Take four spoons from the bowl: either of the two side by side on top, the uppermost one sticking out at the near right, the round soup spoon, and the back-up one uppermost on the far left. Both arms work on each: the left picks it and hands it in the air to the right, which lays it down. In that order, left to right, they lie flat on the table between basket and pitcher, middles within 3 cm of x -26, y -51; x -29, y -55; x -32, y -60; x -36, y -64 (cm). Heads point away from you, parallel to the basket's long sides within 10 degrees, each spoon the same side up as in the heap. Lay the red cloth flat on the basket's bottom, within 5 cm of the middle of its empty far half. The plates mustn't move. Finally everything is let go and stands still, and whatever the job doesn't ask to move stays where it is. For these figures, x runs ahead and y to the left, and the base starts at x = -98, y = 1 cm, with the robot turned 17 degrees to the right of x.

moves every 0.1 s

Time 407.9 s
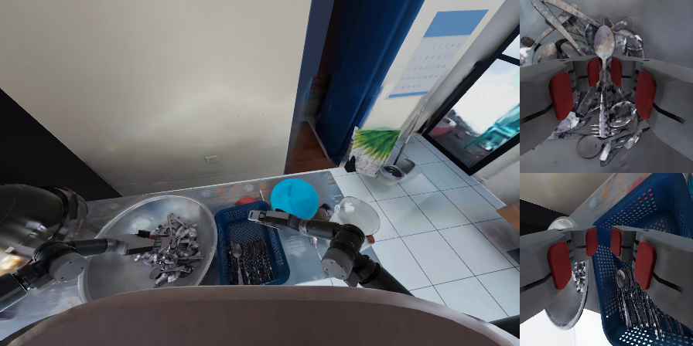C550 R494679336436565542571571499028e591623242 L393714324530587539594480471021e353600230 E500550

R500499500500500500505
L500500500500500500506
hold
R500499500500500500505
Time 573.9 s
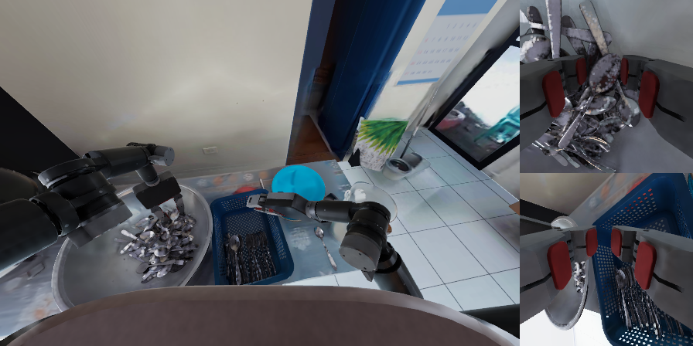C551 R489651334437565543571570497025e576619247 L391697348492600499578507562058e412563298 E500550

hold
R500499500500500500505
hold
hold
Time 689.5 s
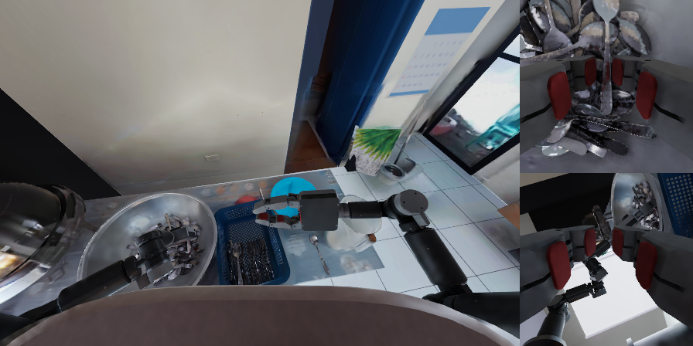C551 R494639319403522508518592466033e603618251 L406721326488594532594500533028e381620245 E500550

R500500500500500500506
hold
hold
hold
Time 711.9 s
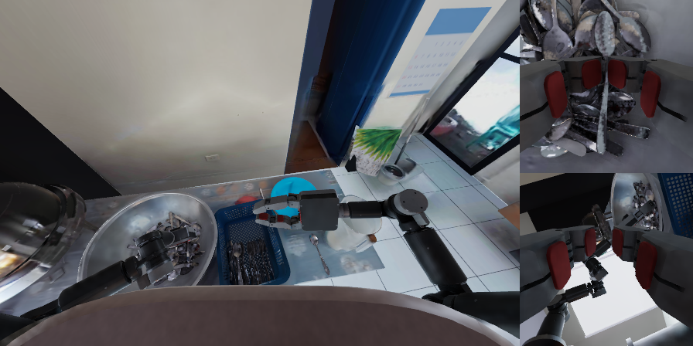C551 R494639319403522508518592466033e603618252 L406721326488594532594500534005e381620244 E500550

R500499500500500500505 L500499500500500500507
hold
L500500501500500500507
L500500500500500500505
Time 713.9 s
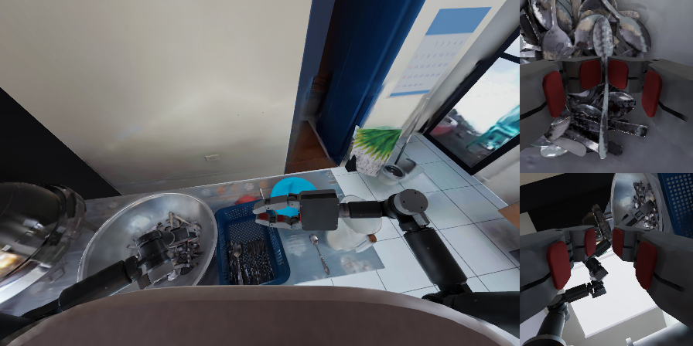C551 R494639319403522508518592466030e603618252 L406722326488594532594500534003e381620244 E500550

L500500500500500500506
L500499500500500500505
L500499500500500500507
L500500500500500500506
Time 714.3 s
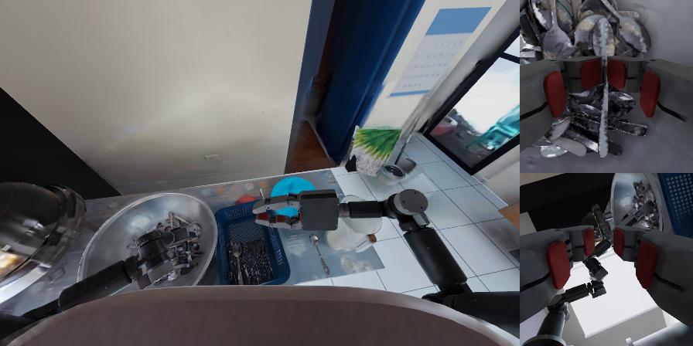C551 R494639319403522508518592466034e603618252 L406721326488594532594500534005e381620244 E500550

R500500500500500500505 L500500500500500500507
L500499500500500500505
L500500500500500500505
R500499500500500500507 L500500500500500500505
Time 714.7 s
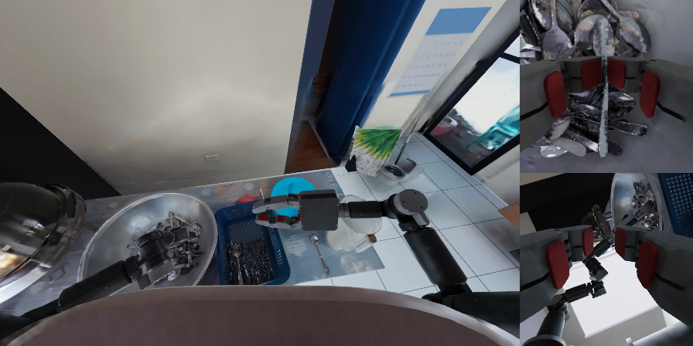C551 R494639319403522508518592466036e603618252 L406721326488594532594500534005e381620244 E500550

L500499500500500500507
L500499500500500500506
R500500500500500500507
R501500500 L500500500500500500507
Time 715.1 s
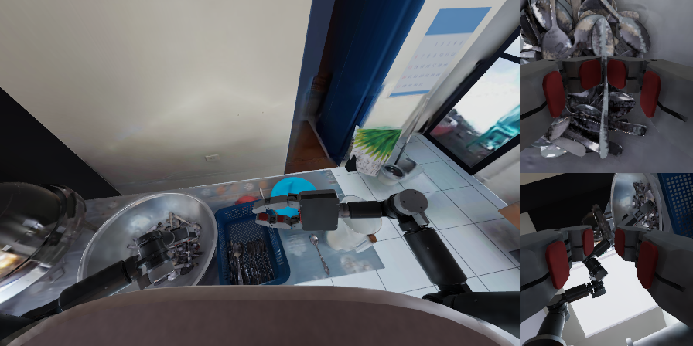C551 R494639319403522508518592466033e603618252 L406721326488594532594500534005e381620244 E500550

L500500500500500500507
R500499500500500500505 L500499500500500500505
L500499500500500500507
L500500500500500500505
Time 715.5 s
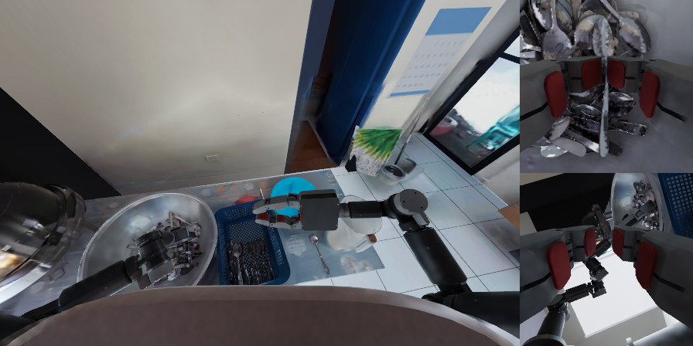C551 R494639319403522508518592466030e603618252 L406721326488594532594500534005e381620245 E500550

L500500500500500500505
L500494500500500500506
L501488500500500500507
L501487499500500498506
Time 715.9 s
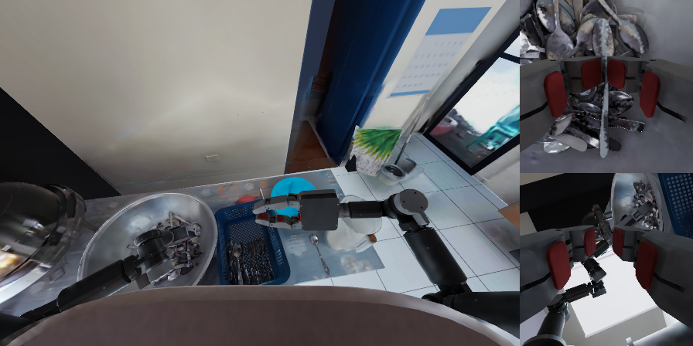C551 R494639319403522508518592466030e603618252 L406719326488594532594500534005e381620244 E500550

L501487498500500497506
L500490494499501494539
L500494492499501491536
L498495491499500491513
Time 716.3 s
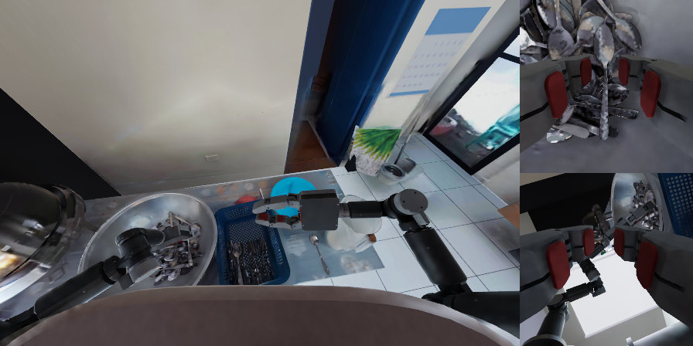C551 R494639319403522508518592466035e603618252 L407715323499595531594491533041e374618241 E500550

L499496493499500493500
L498497494499500494500
L499497494499500494506
L499497494499500494500
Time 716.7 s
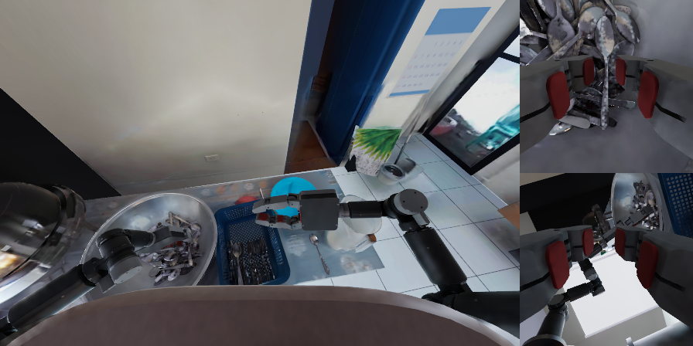C551 R494639319403522508518592466035e603618252 L407714320508595529593482533038e367616238 E500550

L499497495499501494500
L498498495499501495506
R500500500500500500507 L499498496499500496500
L500498497500500497500
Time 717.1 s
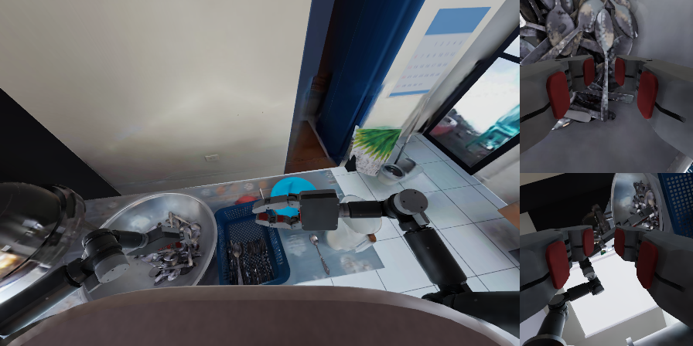C551 R494639319403522508518592466033e603618252 L407713318516595528591475533040e363613236 E500550

L499498497500500497506
L499499496499500497500
L499498498500500497500
L499498498500500497508
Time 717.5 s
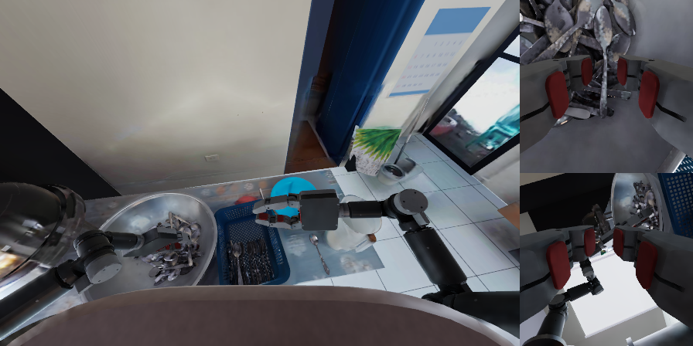C551 R494639319403522508518592466032e603618252 L407712317520594528590471533043e360611234 E500550

L499499497
R500500500500500500505 L499499498500500498500
L500499498500500497506
L499498498499500498500
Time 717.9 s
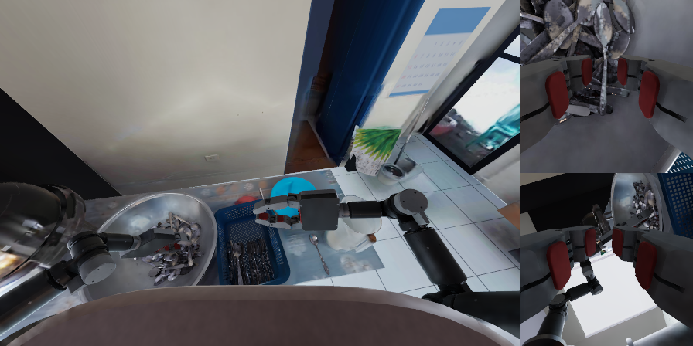C551 R494639319403522508518592466029e603618252 L407712316523593528589468533043e358610233 E500550

R500499500500500500507 L499498497499500498500
L500499498500500498505
L500498499500500498500
R500500500500500500505 L500499497500501497500
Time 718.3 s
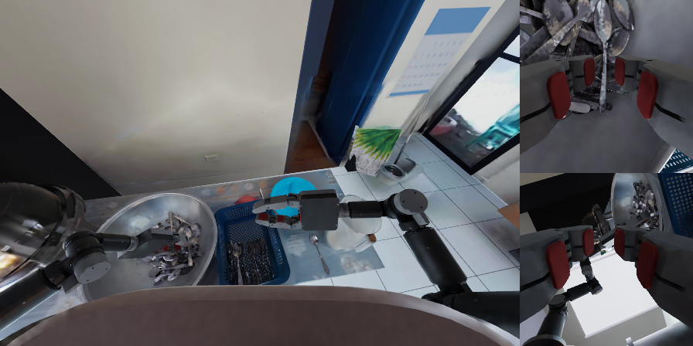C551 R494639319403522508518592466036e603618252 L408711315527592527588465533038e356608232 E500550

L499499498500500497505
L499499498
hold
hold
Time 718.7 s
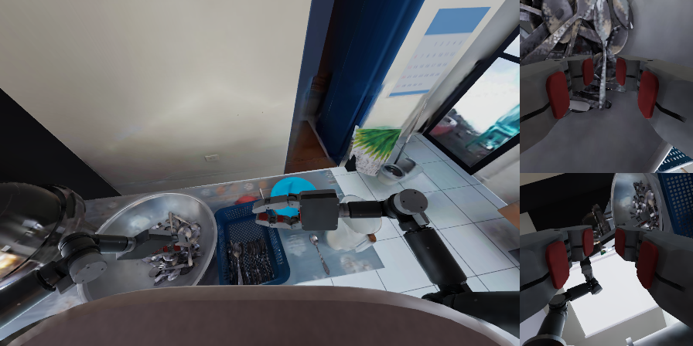C551 R494639319403522508518592466035e603618252 L408711314529592527587463533041e355607231 E500550

L500499500500500499506
L499499500
R500499500500500500506 L499500500
L500500499500500500506
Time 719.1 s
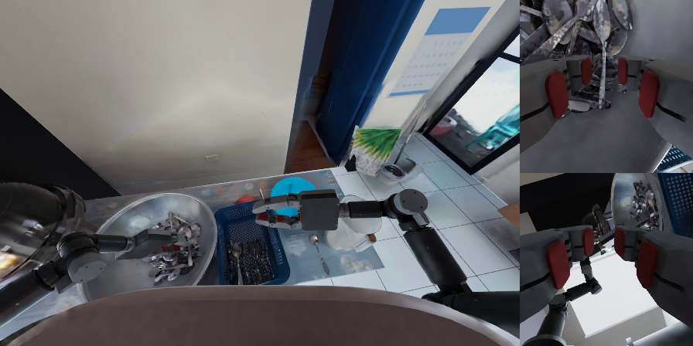C551 R494639319403522508518592466032e603618252 L407711314529592527587463533042e354607231 E500550

hold
R500500500500500500505
L500500500500500500508
hold
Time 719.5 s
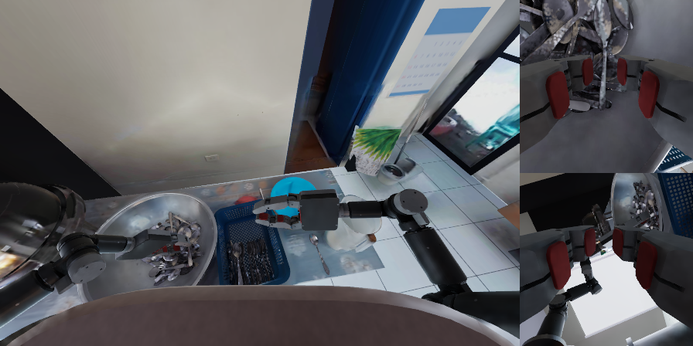C551 R494639319403522508518592466033e603618252 L407711314529592527587463533038e354607231 E500550

hold
L500499500500500500508
hold
hold
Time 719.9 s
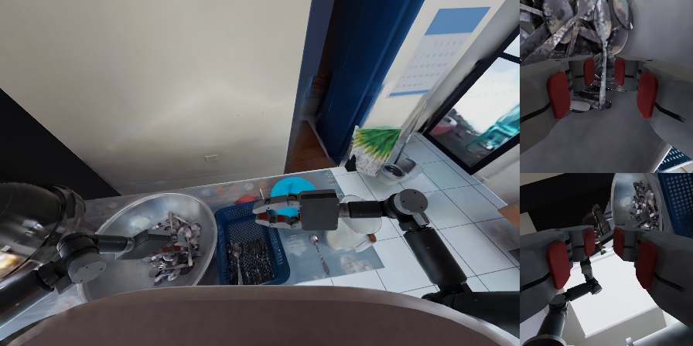C551 R494639319403522508518592466035e603618252 L407711314529592527587463533039e354607231 E500550

R500499500500500500505 L500500500500500500507
hold
hold
R500500500500500500507 L500500500500500500505
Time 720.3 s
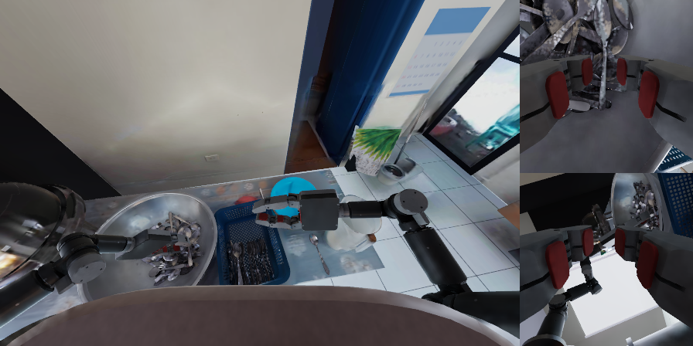C551 R494639319403522508518592466037e603618252 L407711314529592527587463533042e354607231 E500550

hold
hold
hold
L500499500500500500505
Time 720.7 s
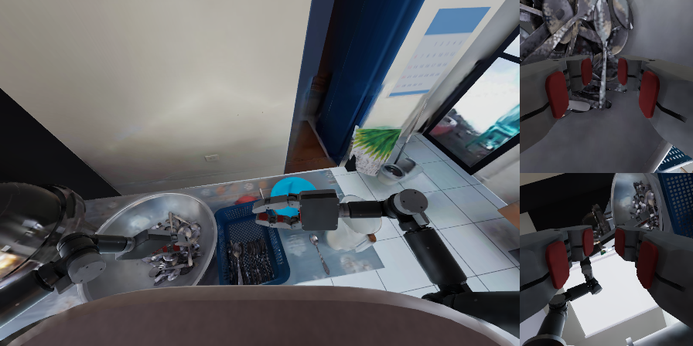C551 R494639319403522508518592466037e603618252 L407711314529592527587463533044e354607231 E500550

hold
hold
L500500500500500500509
hold
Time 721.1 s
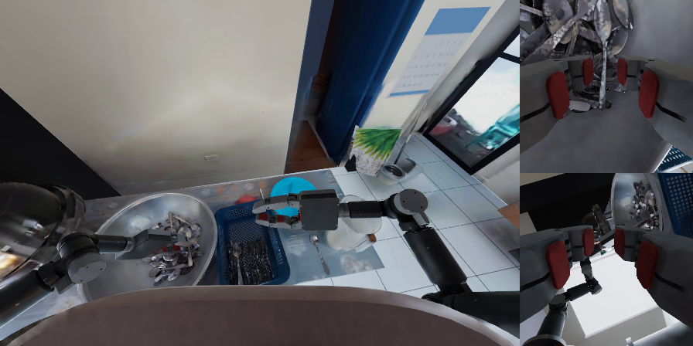C551 R494639319403522508518592466032e603618252 L407711314529592527587463533038e354607231 E500550

hold
R500499500500500500505 L500499500500500500508
hold
hold
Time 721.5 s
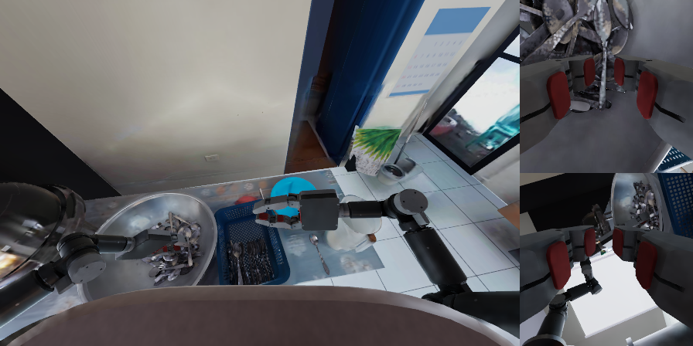C551 R494639319403522508518592466032e603618252 L407711314529592527587463533038e354607231 E500550

L500500500500500500506
hold
hold
L500499500500500500505
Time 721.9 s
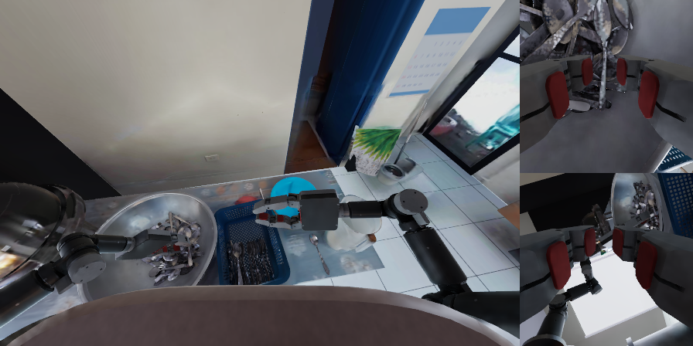C551 R494639319403522508518592466030e603618252 L407711314529592527587463533041e354607231 E500550

R500500500500500500505 L500500499499500500505
hold
hold
L500499500500500500505
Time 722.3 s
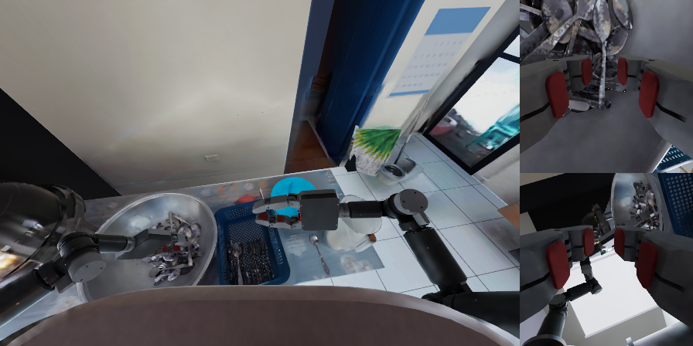C551 R494639319403522508518592466036e603618252 L408711314530592526587463533041e354607231 E500550

hold
hold
L500500500500500500507
R500499500500500500506
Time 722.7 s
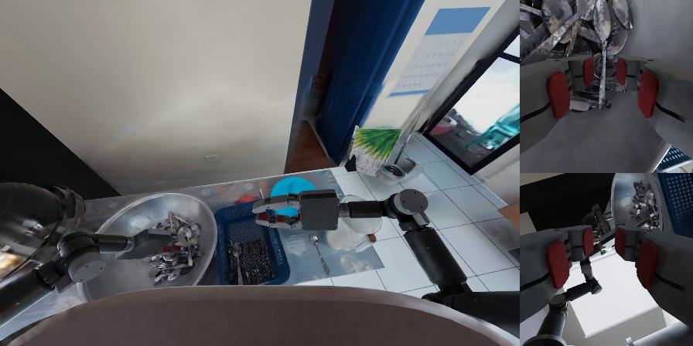C551 R494639319403522508518592466035e603618252 L408711314530592526587463533037e354607231 E500550

hold
L500500500500500500509
R500500500500500500506
hold
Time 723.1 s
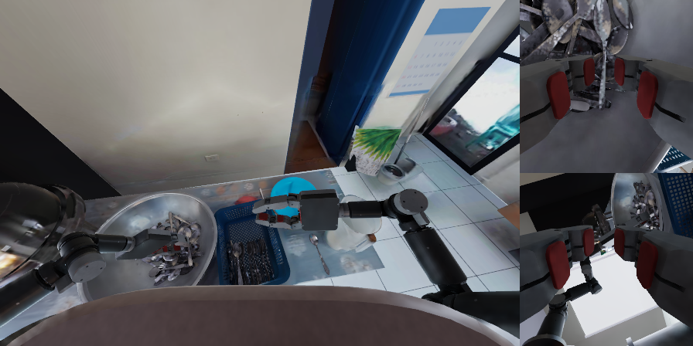C551 R494639319403522508518592466032e603618252 L408711314530592526587463533039e354607231 E500550

L500499500500500500509
R500499500500500500505
hold
L500500500500500500508
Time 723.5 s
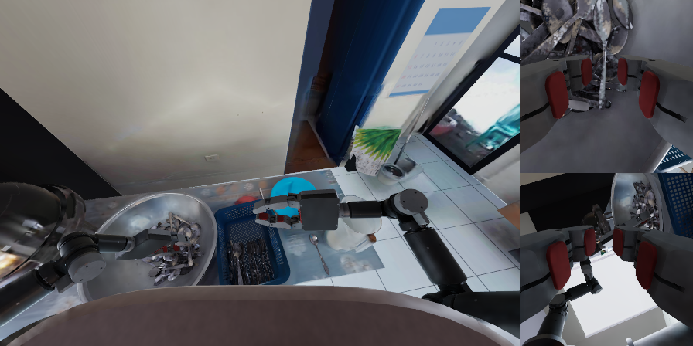C551 R494639319403522508518592466031e603618252 L408711314530592526587463533044e354607231 E500550

hold
hold
L500499500500500500505
hold
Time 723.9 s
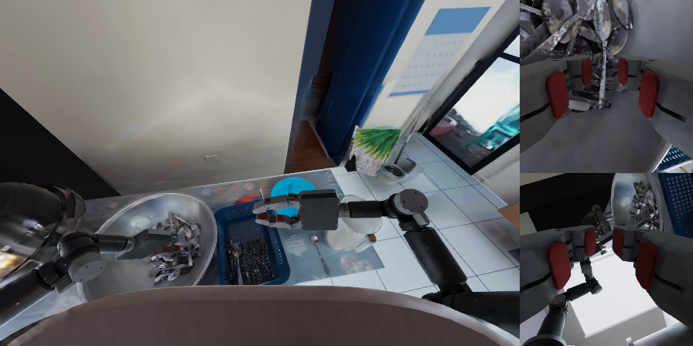C551 R494639319403522508518592466033e603618252 L408711314530592526587463533041e354607231 E500550

R500500500500500500505
hold
L500500500500500500506
hold
